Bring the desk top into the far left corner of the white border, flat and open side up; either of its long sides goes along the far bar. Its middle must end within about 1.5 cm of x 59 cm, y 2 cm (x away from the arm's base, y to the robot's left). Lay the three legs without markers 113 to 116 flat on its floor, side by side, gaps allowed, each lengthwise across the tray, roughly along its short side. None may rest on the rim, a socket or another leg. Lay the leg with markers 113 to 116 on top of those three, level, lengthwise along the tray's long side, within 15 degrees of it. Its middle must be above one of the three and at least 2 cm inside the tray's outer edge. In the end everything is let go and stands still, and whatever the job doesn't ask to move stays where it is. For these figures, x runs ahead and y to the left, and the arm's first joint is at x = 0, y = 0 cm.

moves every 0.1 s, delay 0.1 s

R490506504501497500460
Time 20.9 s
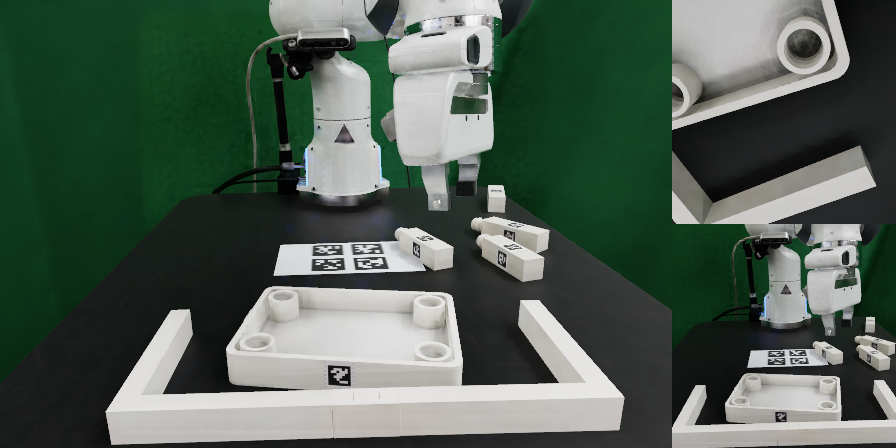C516 R528534374503599489547508588080e507406462

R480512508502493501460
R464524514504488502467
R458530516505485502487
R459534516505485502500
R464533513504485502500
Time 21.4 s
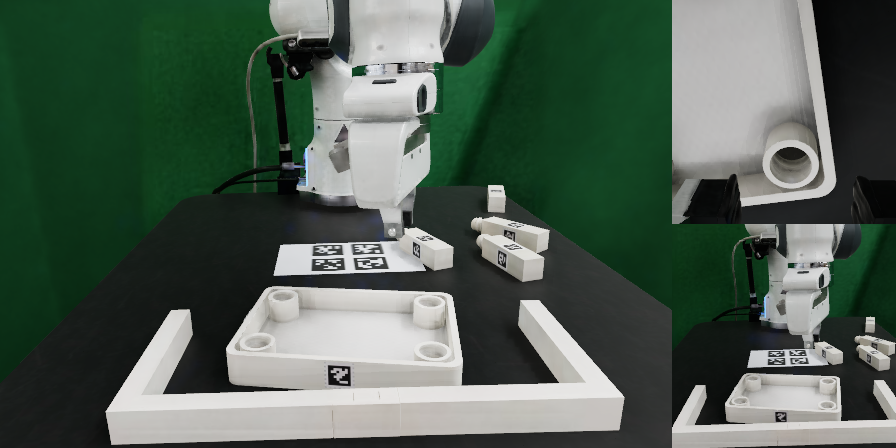C516 R509548382501600499523501597032e503409458

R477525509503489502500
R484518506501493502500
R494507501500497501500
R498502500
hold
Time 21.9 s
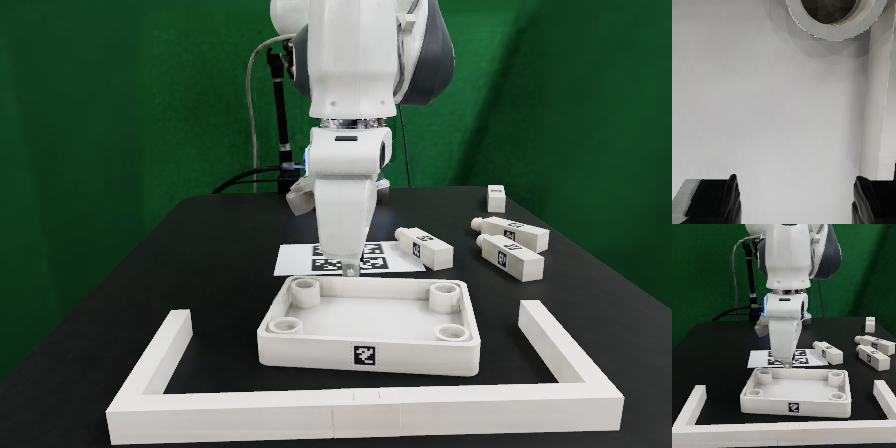C516 R504554384499600501514500599032e499413453

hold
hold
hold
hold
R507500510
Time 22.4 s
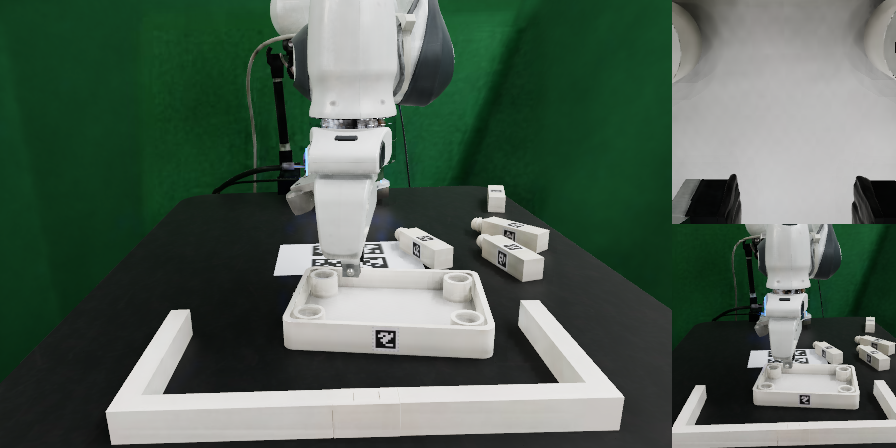C516 R504554384499600501515500599032e500412454

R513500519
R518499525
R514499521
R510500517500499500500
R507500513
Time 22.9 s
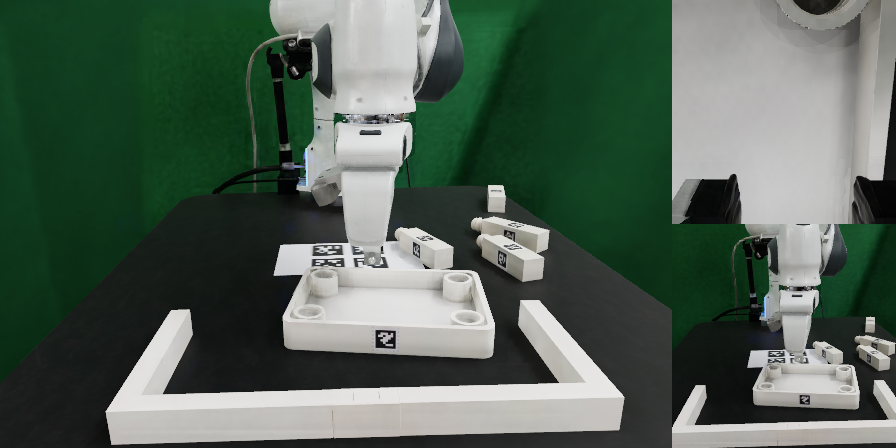C516 R511554393500600501514499599032e502410457

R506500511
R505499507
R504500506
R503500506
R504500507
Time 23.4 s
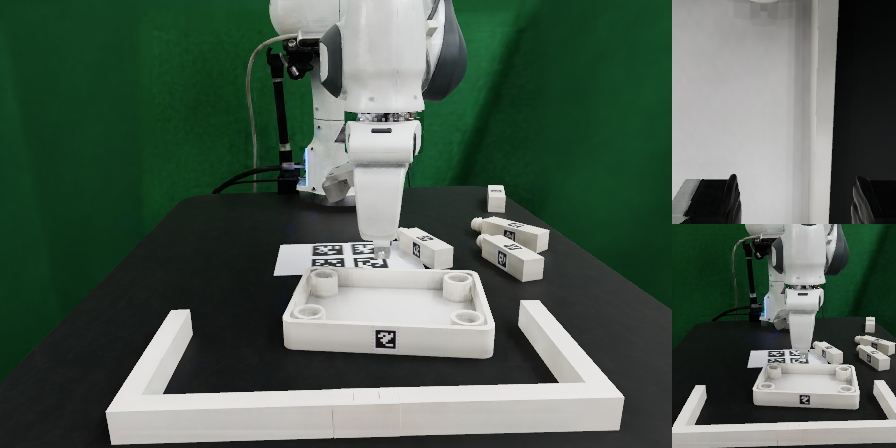C516 R513554397500600501514499599032e504409458

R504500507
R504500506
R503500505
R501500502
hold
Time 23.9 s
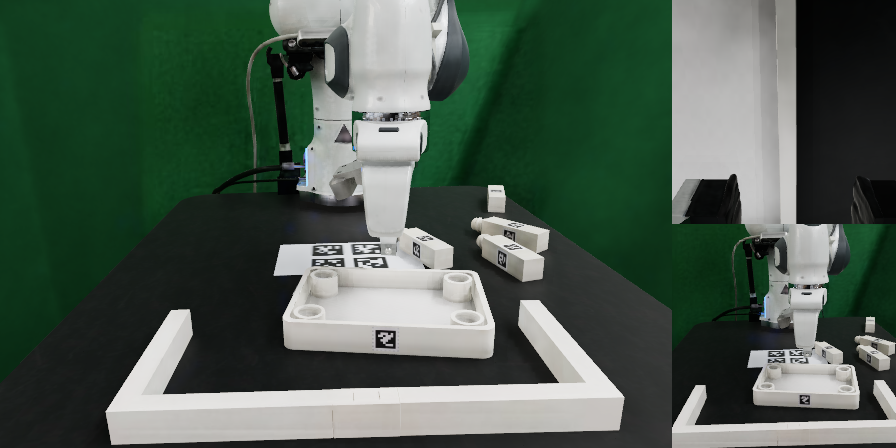C516 R515554400500600501514499599032e504409459

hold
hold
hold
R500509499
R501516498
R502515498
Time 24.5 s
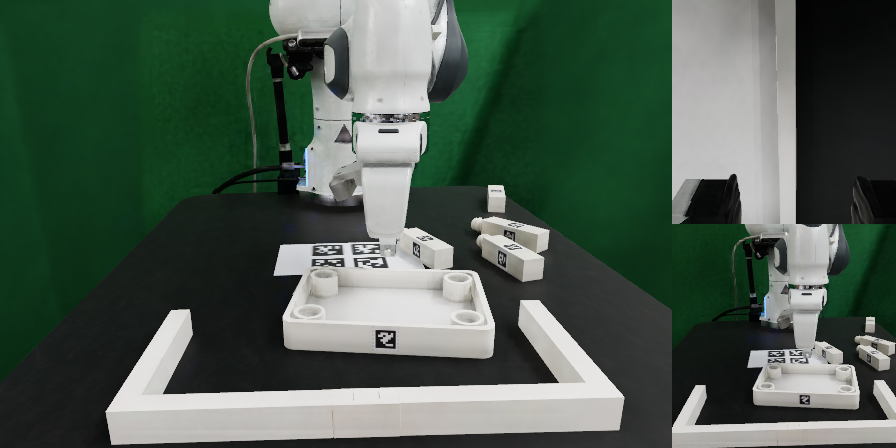C516 R515557400499600501514499599032e505410458

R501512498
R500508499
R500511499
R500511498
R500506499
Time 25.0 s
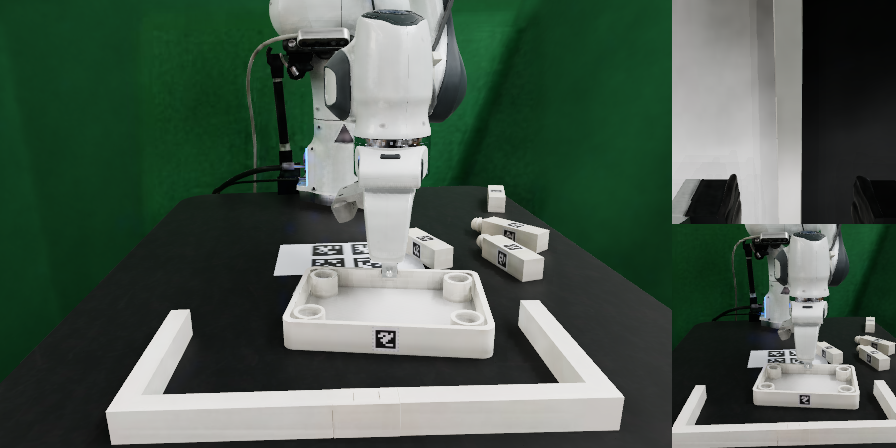C516 R515562399500600501514499599032e506414453

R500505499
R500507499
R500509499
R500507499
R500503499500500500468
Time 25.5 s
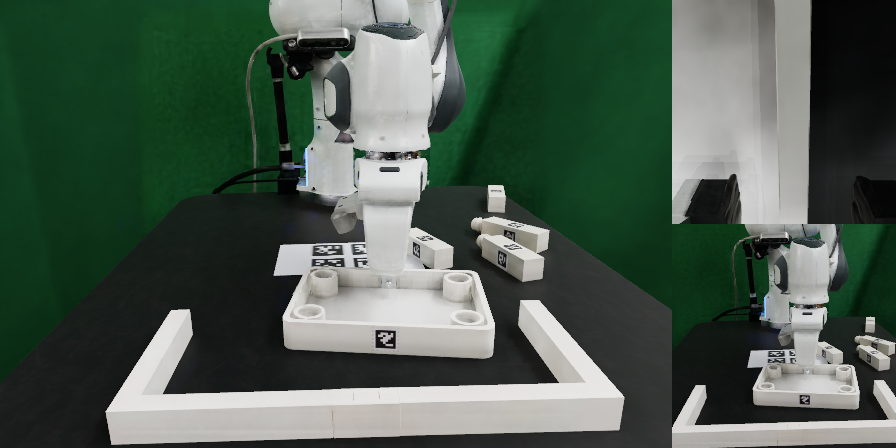C516 R515565399500600501514499599032e506416450

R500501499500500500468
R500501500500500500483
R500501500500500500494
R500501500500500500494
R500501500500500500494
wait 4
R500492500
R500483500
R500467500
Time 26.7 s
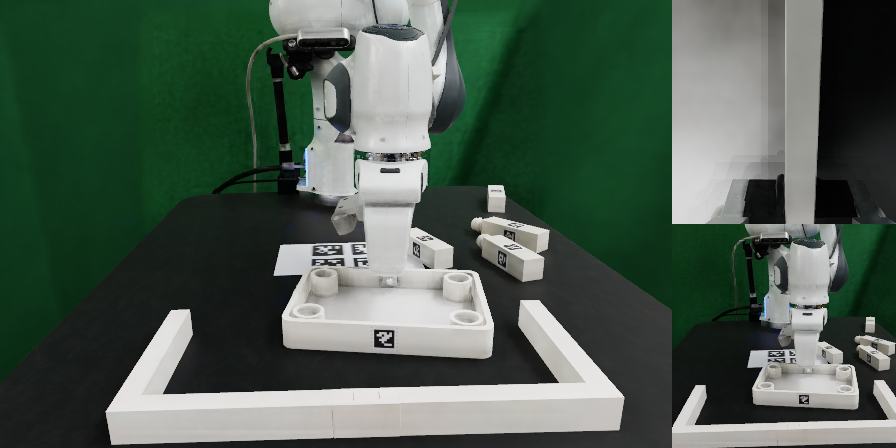C516 R515563399499600501514499599006e506414452

R501456499
R503469483500497500494
R506487467500494500494
R508505457500493499494
R508509459500492499494
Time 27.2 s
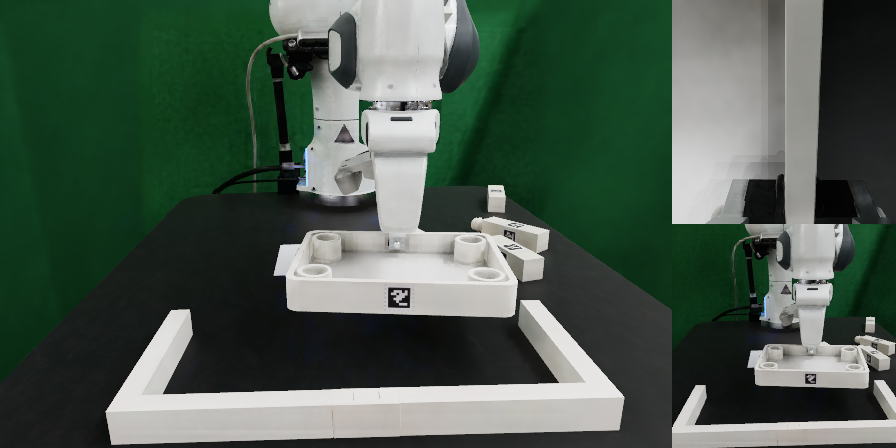C516 R518553386499600500505500600006e505411456

R505505470500494500494
R504502479500496500494
R502499491
R502498497
R501497500
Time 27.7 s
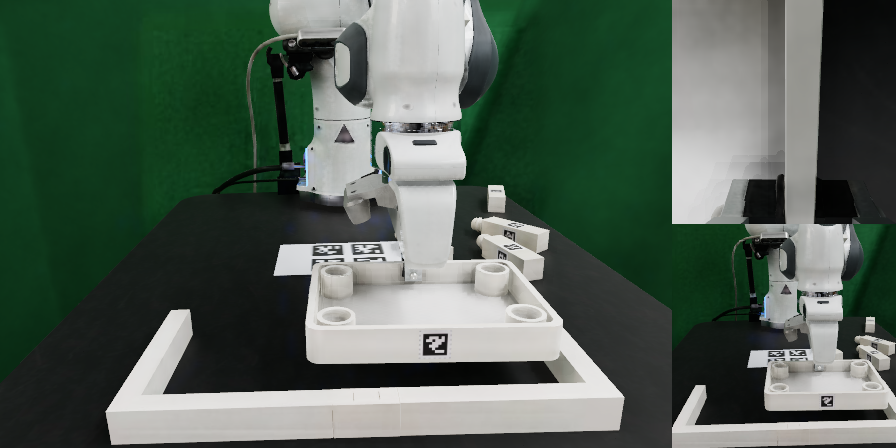C516 R519555379499600500500500600006e504416451

R501497499
R500497499
R500497499
R500497500
R501498500
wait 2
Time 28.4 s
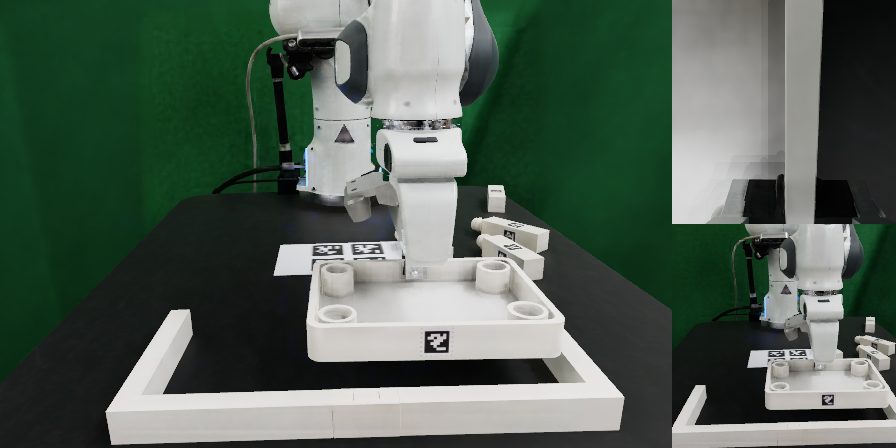C516 R519554379499600500500500600006e504416450

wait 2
R501508499
R501515498
R501515497
R501513496
R501509497
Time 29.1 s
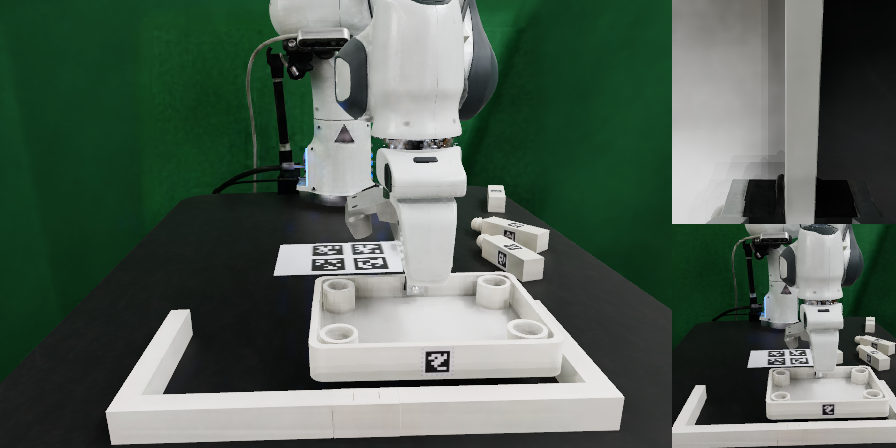C516 R520559378500600500500500600006e504419447

R502511497
R501511497
R500506498
R500505498
R501507498
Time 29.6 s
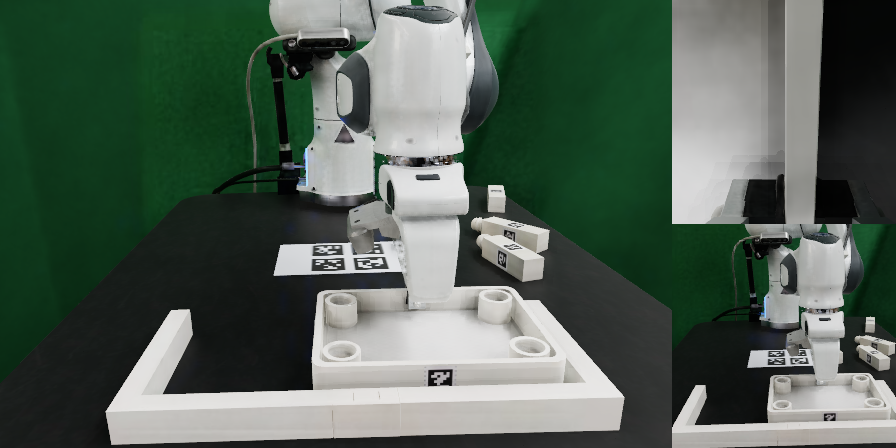C516 R520562378500600500500500600006e505421445

R501509498
R501508498
R500503498
R500501498
hold
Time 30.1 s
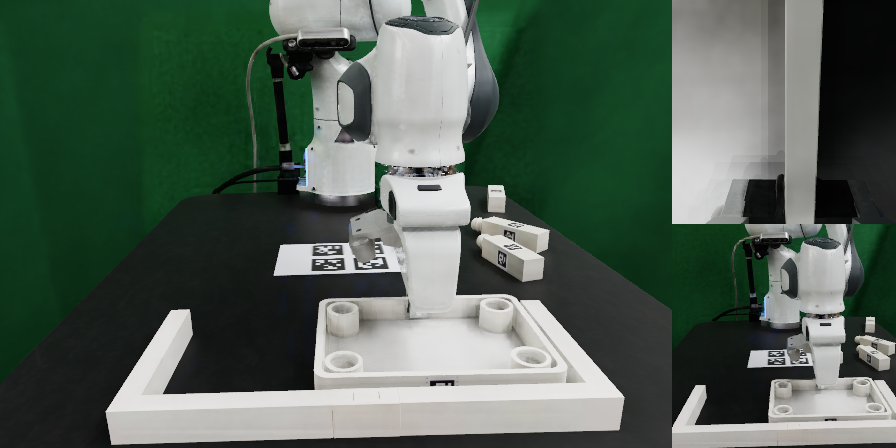C516 R520565378500600500500500600006e505423444

hold
hold
hold
hold
R500501500500500500514
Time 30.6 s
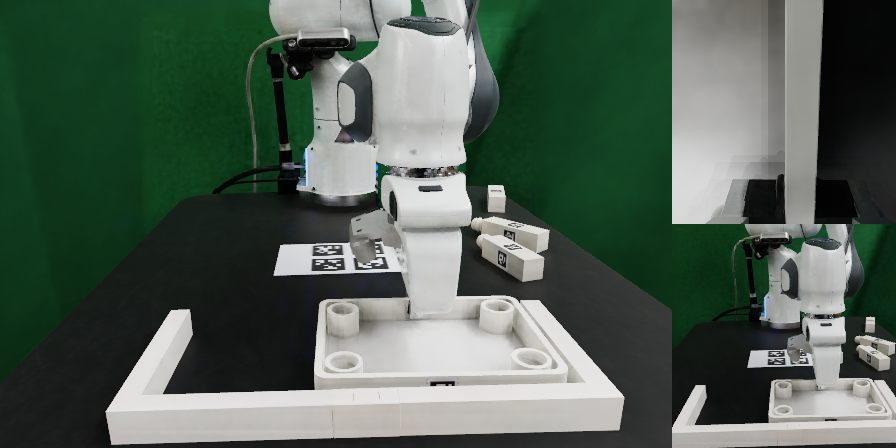C516 R520565377500600500500500600006e506423444

R500500500500500500514
R500500500500500500510
hold
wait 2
R500489500
R500477500
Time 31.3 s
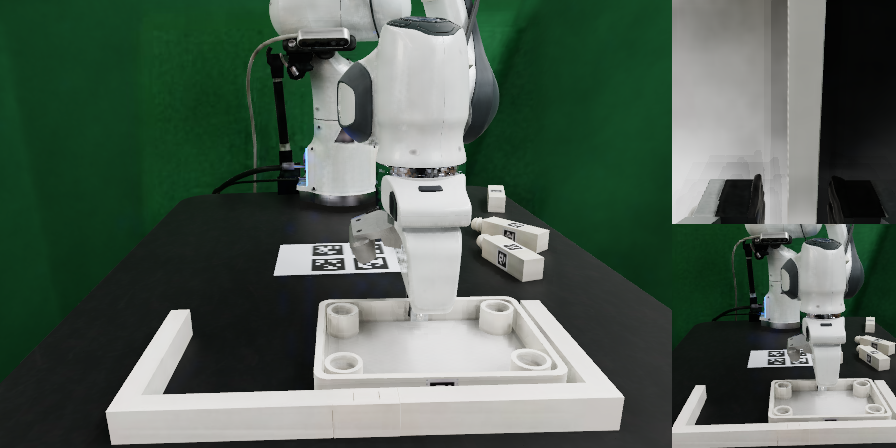C516 R520564377499600500500500600019e505421446

R501462503501501500500
R503458507
R517468525500509499530
R530478543500517499530
R540492555500519500516
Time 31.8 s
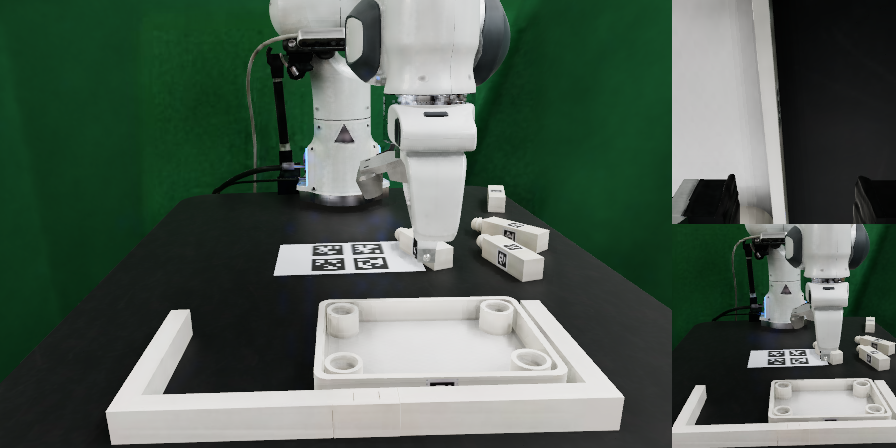C516 R527548386499600501514499599047e507410457

R538497553500519500500
R535502551500519500500
R535502552499518500500
R537500552499518500500
R537500552499519500500
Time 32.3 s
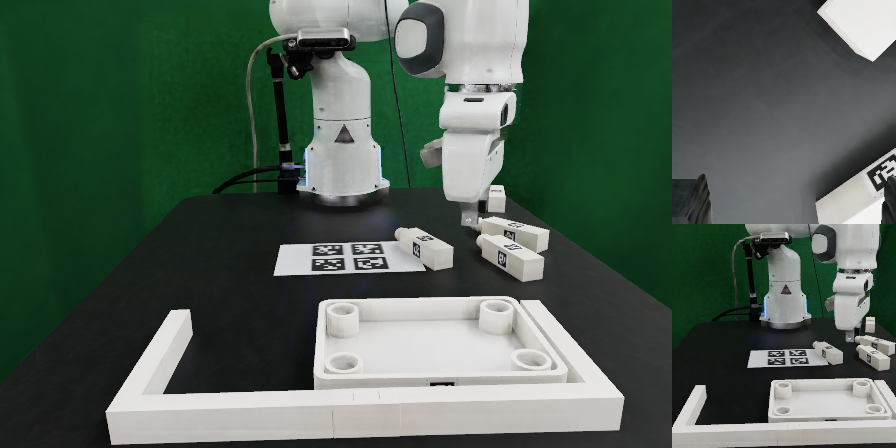C516 R547548414499600501547500588049e517404469

R535504550500519500500
R536506550500519500500
R534510547500518500500
R531513543499516500500
R521513529499512500500
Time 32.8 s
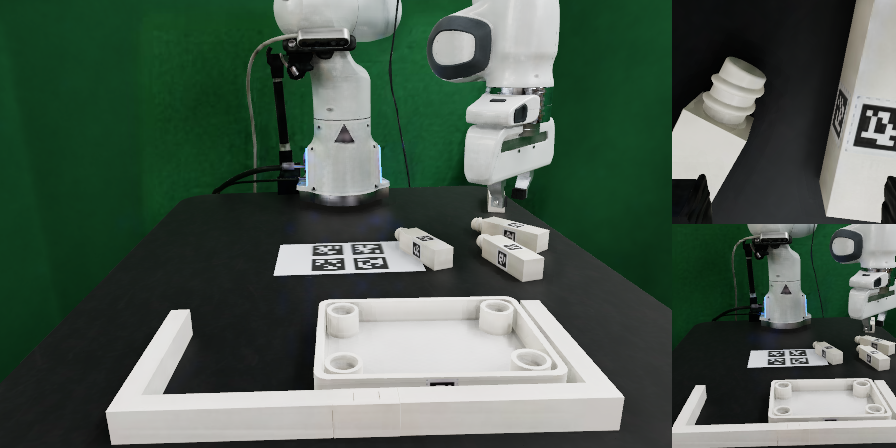C516 R565552440499600501574500567049e526403476

R514511519500507500500
R504504506500503500500
hold
hold
hold
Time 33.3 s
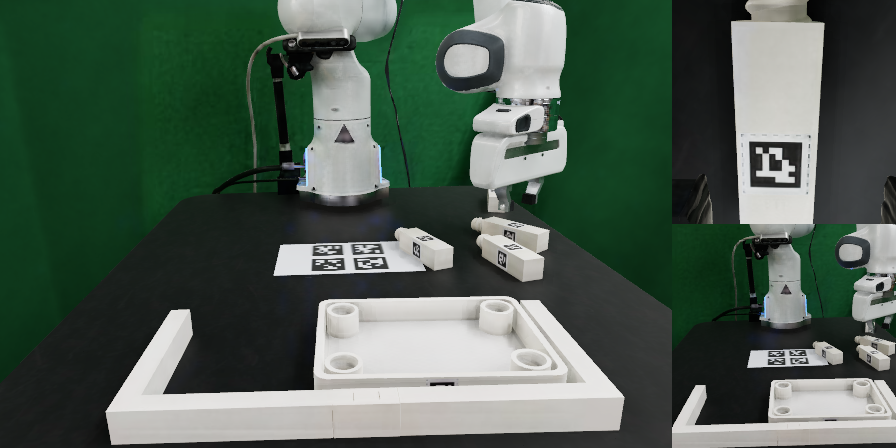C516 R569554445499600501578500562049e532405476

hold
R497507498500501500500
R496513497
R497514498
R500511499500501499500
R500508500
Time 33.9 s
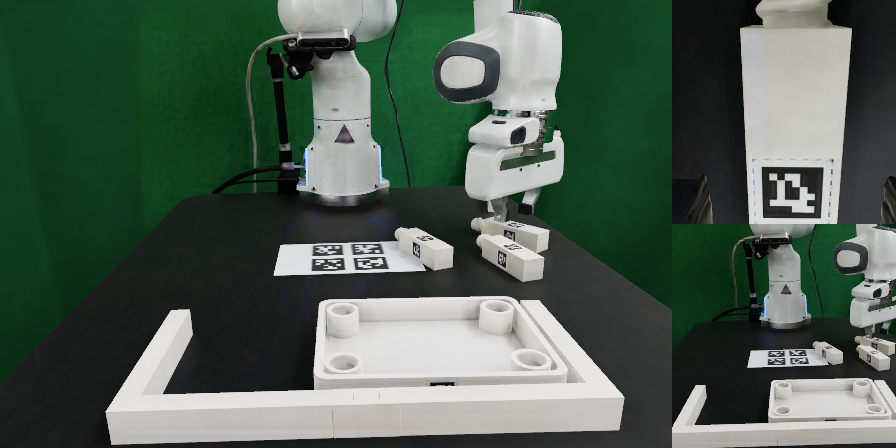C516 R568559444500600501579500561049e535408473

R499509500
R500509499
R501505499
R500505499
R500506500
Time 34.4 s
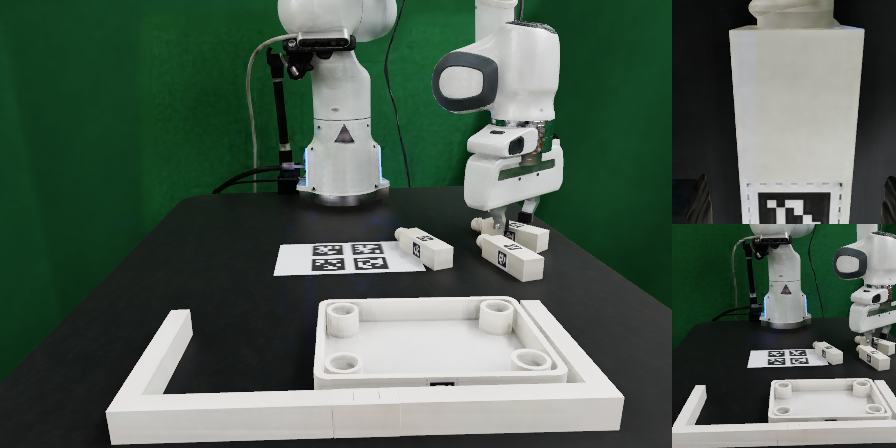C516 R567562444500600501580499560049e538411470

R500508500
R500506499
R500502499500500500470
R500500499500500500470
R500500500500500500484
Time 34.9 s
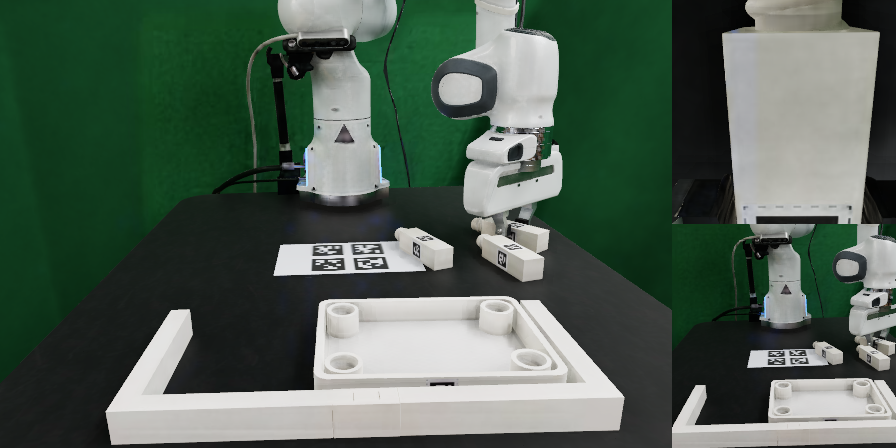C516 R567564444500600501580499560029e539412469

R500500500500500501491
R500500500500500501491
R500500500500500500491
hold
hold
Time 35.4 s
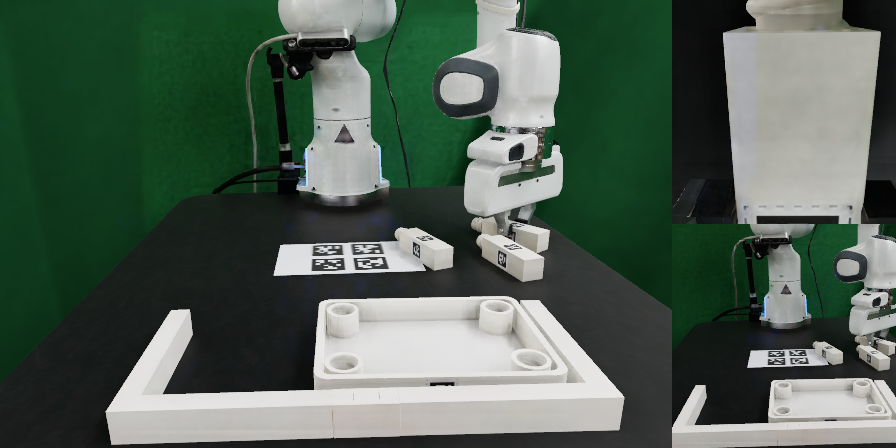C516 R567564444500600501580500560029e539411470

hold
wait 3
R500489500
R500477500
R499461499
R497455498
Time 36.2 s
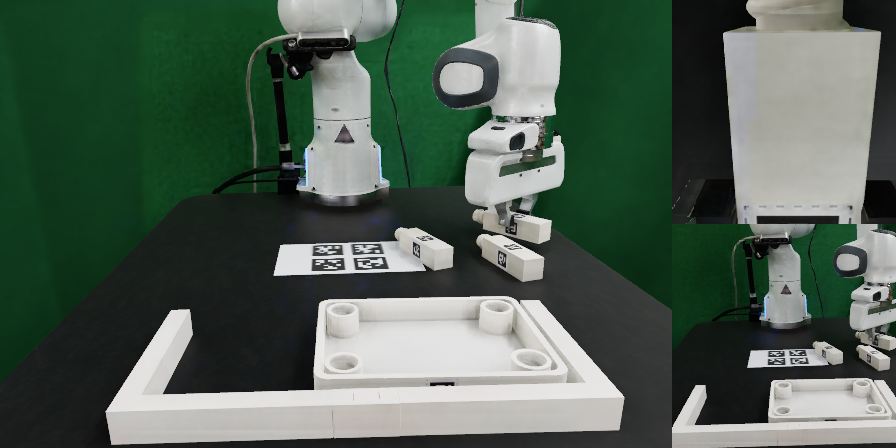C516 R568553443500600500580500560030e532406474

R488462478500506501490
R480471461500511501490
R475488446501512500490
R476498446501511500490
R478504446501511500490
